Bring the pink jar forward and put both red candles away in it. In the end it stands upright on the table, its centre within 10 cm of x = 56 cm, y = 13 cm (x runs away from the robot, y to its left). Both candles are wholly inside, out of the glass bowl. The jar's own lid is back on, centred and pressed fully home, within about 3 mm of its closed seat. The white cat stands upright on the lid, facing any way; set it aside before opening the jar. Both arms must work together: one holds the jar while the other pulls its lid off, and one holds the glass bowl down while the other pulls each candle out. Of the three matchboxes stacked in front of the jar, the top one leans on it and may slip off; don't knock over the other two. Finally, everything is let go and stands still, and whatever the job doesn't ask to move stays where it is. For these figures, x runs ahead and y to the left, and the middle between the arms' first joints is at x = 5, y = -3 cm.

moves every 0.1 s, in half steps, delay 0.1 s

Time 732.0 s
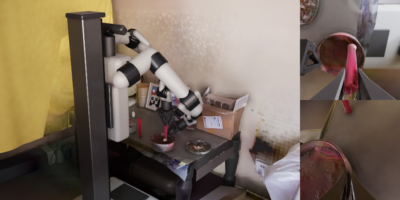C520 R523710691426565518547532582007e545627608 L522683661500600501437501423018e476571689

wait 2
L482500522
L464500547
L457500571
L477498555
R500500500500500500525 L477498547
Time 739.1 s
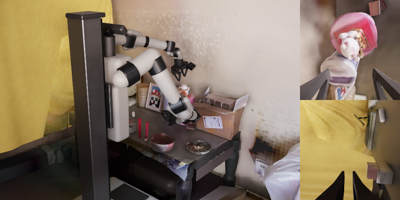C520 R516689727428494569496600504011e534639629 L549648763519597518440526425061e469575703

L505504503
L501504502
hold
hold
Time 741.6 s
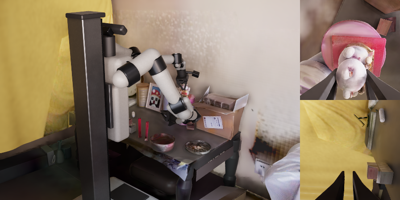C520 R516689727428494569496600504011e534639629 L553666765519597516479520404037e477598704

L498500504
L502472499
L502446496
L499448506
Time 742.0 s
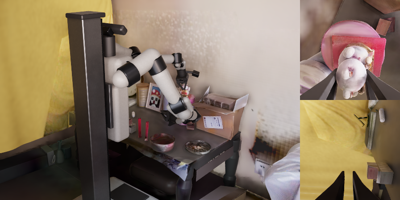C520 R516689727428494569496600504011e534639629 L553664764519597515479519404037e477597704

L499466514
L495494509e492502506
L492504506
L494506505
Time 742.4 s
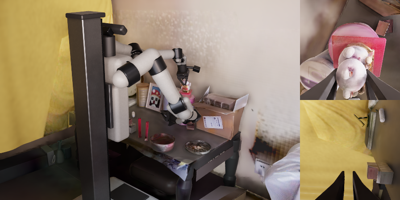C520 R516689727428494569496600504011e534639629 L554658765520597517479521404037e477593703

L497502503
hold
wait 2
L474500509
L470500511
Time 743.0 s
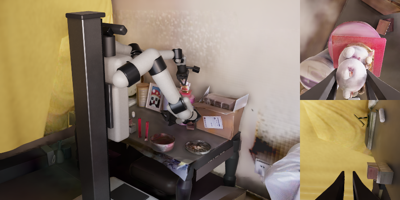C520 R516689727428494569496600504011e534639629 L553659764519597515478520404037e475593705

L447488536504496499490e438492548
L434478543509498498490
L453486528
L444490535504496499490
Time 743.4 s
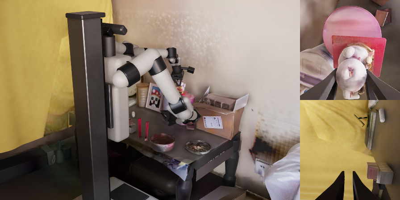C520 R516689727428494569496600504011e534639629 L544659766519597515478519404037e464593713

L441490529
L432492530
L447496530
L447498527
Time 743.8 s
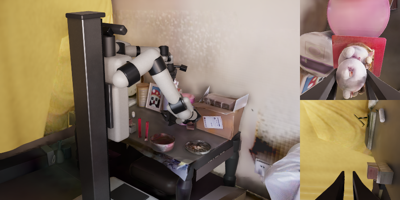C520 R516689727428494569496600504011e534639629 L533658772520597516478520405037e452592720

L445498519
L432498521
L446502526
L451514522501500502490
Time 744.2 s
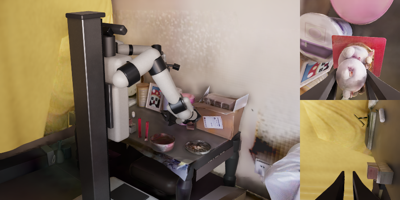C520 R516689727428494569496600504011e534639629 L522657776520597517479521404037e441591723

L453522515500508500490
L449524516502508499490
L441538525503506500490
L451552519502512499490
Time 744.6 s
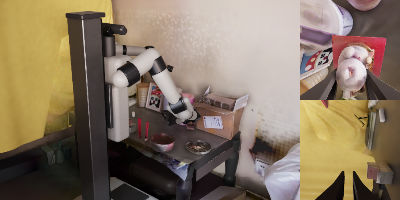C520 R516689727428494569496600504011e534639629 L512661779520597516475521405037e433592725

L456560513500514500490
L459562510500514500490
L460560517503516500490
L460562517503516500490
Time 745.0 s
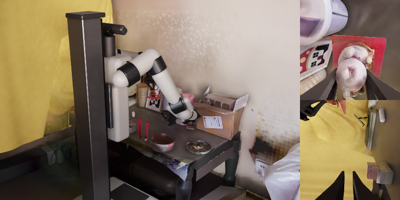C520 R516689727428494569496600504011e534639629 L504672781522597513465520408037e426596725

L472542513503508500490
L473546511502506499490
L479554512502510499490
L472566513502510499490
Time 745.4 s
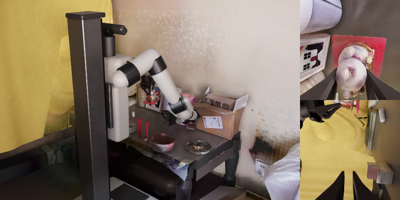C520 R516689727428494569496600504011e534639629 L498682783523597511458520412037e423600725

L481544508
L493540508
L499550511503502497490
L493566511
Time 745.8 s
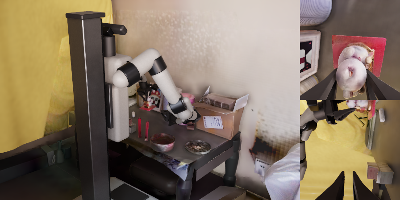C520 R516689727428494569496600504011e534639629 L494693784522597511455520413037e423605725

L496580498
L502574499
L510550500
L512532498
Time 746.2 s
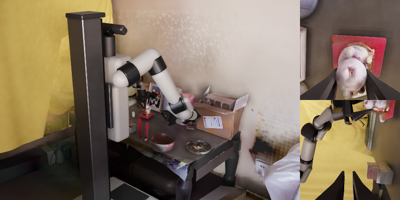C520 R516689727428494569496600504011e534639629 L491708785521597510454519413037e427613723

L513510503
L511498504
L507498502503502497530
L505498503503502497530
